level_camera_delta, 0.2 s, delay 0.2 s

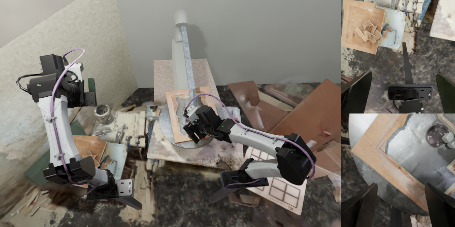R 108 915 407, -49 77 42, 64 -1 77, 65. L -344 677 419, -2 87 48, 100 -1 6, 87. Camera 993, -1 87 49, 100 1 0

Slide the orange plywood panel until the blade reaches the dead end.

R535506487499447502501 L500500500
